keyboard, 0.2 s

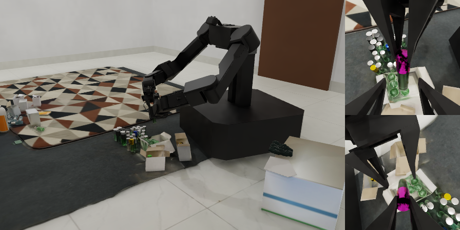R -114 620 1774, 16 78 -61, -98 17 -4, 18. L -100 639 1731, -29 58 76, 94 1 35, 49. Camera 879, 0 34 94, 100 0 0

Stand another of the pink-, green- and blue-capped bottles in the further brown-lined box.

R> x13 L> a3 f7 w12 x13
